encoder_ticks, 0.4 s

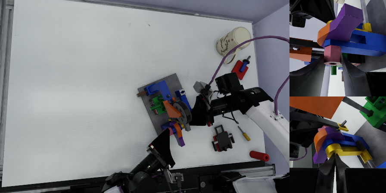R joints 12 111 79 -65 -69 -42, 270 -95 122, -24 90 -35, 62 -14 -77, 0. L joints -64 97 20 72 -12 72, 232 -22 116, 60 -79 -8, -27 -11 -96, 28. Camera 297 199 700, 12 -23 -97, -2 -97 23
2184,3316,2942,1312,1261,1568,0,1316,3148,2274,2865,1916,2870,28

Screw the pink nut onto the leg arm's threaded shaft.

2184,3316,2942,1312,1261,1568,0,1309,3177,2268,2911,1922,2933,21
